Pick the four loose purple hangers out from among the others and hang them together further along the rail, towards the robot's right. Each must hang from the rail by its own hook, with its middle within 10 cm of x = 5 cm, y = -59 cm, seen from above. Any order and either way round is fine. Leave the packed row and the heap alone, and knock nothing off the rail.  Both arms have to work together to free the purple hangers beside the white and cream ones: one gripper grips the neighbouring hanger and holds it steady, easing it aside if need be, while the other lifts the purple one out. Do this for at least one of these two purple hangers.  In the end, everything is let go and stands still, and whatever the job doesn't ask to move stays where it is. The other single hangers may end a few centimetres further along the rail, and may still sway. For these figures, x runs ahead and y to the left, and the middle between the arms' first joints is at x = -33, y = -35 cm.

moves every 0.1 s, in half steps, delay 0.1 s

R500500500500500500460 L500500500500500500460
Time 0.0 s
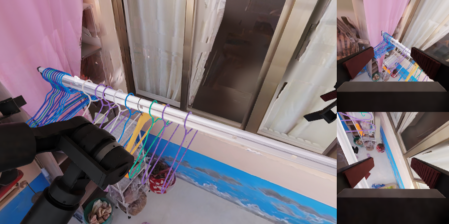C543 R614607367486584553572472563087e676587342 L399581344485541590593475527087e454579317

R498502500500500500460 L498500498500500500460
R498502500500498500460 L498500498500500500460
R500502500500498500472 L498500500500498500470
R498502500500500500491 L498498500500498500489
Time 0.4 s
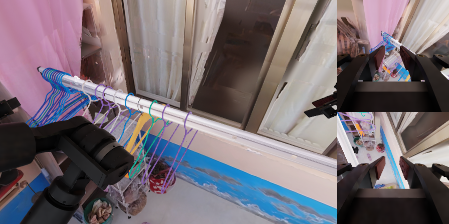C543 R614607367486584553572472563033e676587342 L399581343486541590593475526035e455579317

hold
hold
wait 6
L500500502e500502500
L499496506502500502500e500504502
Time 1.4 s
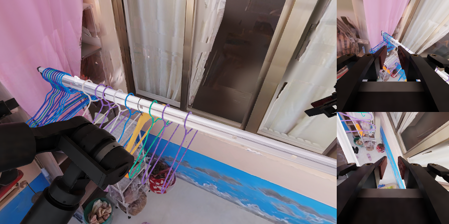C543 R614607367486584553572472563028e676587342 L399581343486541590593475526028e454579317

L499488510503500505500e497508506
L496482516505500505500e497512508
L495478521507500507500e497518510
L498472526507500509500e496524512
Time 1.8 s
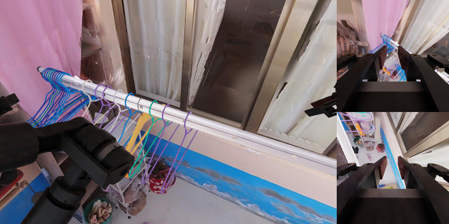C543 R614607367486584553572472563028e676587342 L399578346485538591594476525028e454581318

L502468531506500511500e494528513
L507466535508502513500e494532515
L513464538510504514500e494534515
L520462543510506514500e491536517
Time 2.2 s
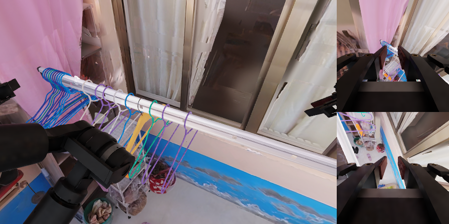C543 R614607367486584553572472563028e676587342 L400571353483531594595481523028e453587321

L531462547508508515500e489540517
L543466551508510515500e489542517
L553472552506512515500e489546517
L565478554504516515500e488546514
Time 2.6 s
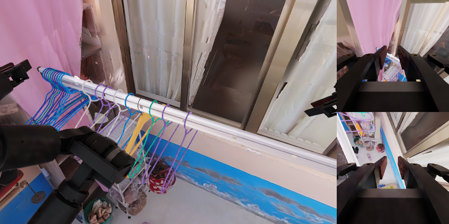C543 R614607367486584553572472563028e676587342 L407563363487523596598489516028e451595324

L577486554504520515500e486548514
L589498554502520514500e486552512
L599512553498522512500e486552512
L608526548494526511500e484552510
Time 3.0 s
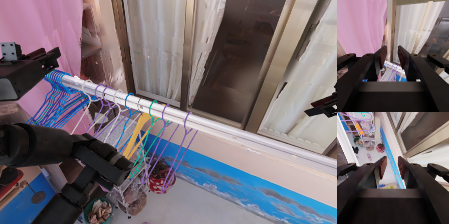C543 R614607367486584553572472563028e676587342 L424560374498520598600497502028e448605327

L615542543490528511500e483552508
L620558536486528510500e483552506
L619574528483528508500e483554504
L618586520481528505500e484554502
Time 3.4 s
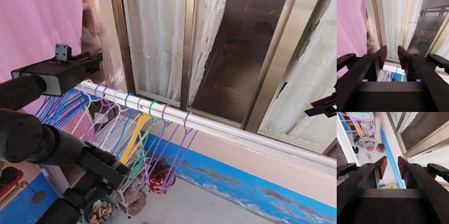C543 R614607367486584553572472563028e676587342 L449569382516527595598501482028e445616328

L618598507477528505500e484554500
L612608496473528506500e482550499
L603614485471526504500e482548497
L595618476471522504500e482550495
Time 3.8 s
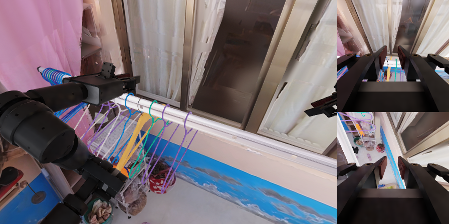C543 R614607367486584553572472563028e676587342 L473590382534544583593499463028e441626328

L586620466469522504500e483546493
L577618459467520503500e485542494
L566614451467518503500e485540494
L554604447469516504500e487536492
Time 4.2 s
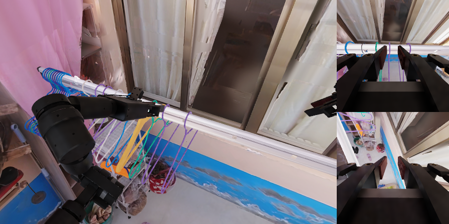C543 R614607367486584553572472563028e676587342 L491614374545561565586490451028e438635327

L544596446471514504500e487534492
L536586447473510502500e487530492
L529572452475508502500e489526492
L523560457479508503500e493520495
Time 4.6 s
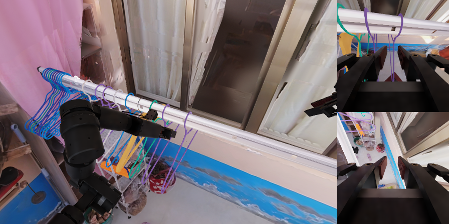C543 R614607367486584553572472563028e676587342 L500632363548574547582480447028e436642326

L515548464484506502500e493518495
L510534473488504500500e495512495
L505520482492502501500e496506497
L501508494e500500500
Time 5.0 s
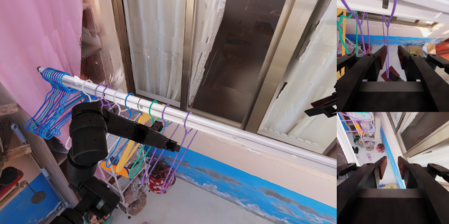C543 R614607367486584553572472563028e676587342 L503641357549579537580475446028e434645325

L500502500
hold
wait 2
L510528512501496510500e511504496
L523586538501488533500e532508487
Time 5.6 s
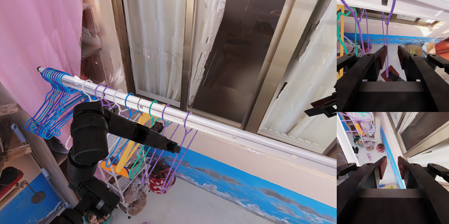C543 R614607367486584553572472563028e676587342 L504643357548580536581476447028e435645324

L525626552505484547500e548514477
L514606541506486541500e541514480
L506548517503494519500e520506489
L502510502
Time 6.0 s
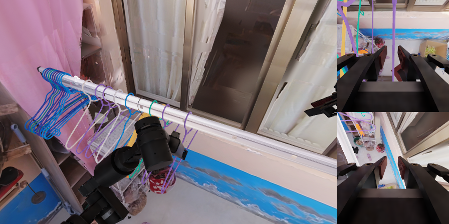C543 R614607367486584553572472563028e676587342 L507663365521588542589500454028e442647321

hold
hold
hold
L500500500500500500472
L500500500500500500472
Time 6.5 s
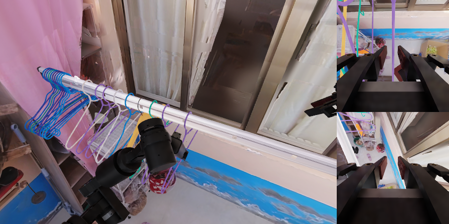C543 R614607367486584553572472563028e676587342 L508663365521588542589501454023e442647321

L500500500500500500483
hold
L500500500500500500496
L500500500500500500495
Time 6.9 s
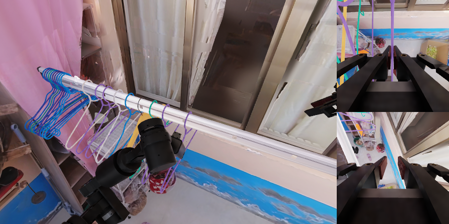C543 R614607367486584553572472563028e676587342 L508663365521588542589501454005e442647321

L501488496
L501476490
L504468486e491464517
L506464485e487456520
L501476494
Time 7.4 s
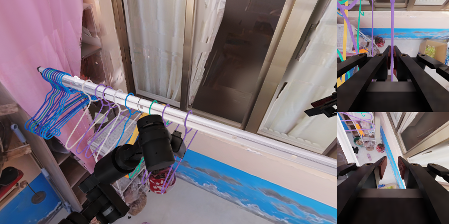C543 R614607367486584553572472563028e676587342 L508659363521589541589500455005e442643322

L500492500
hold
hold
L521498493500502500495e506492501
L573494472500508500495e524464502
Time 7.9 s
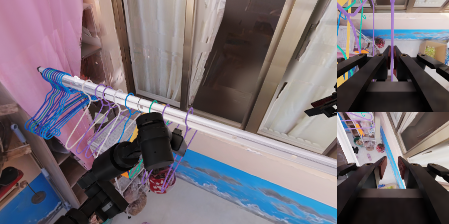C543 R614607367486584553572472563028e676587342 L509656362521588542589500454005e443639324

L632494445500514502495e549432499
L665500421501516504495e568402492
L667512411501510506495e576386479
L652522417499502506495e580380465
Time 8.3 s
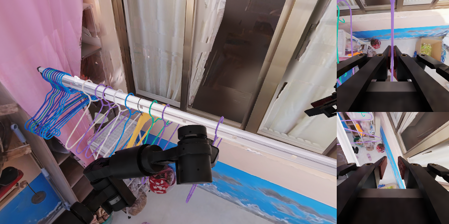C543 R614607367486584553572472563028e676587342 L536657349524589540585501447005e452625322

L627524436500492502495e573388454
L599516462503484496495e562404451
L571506484505484495495e545426454
L541502496505490497495e529456470
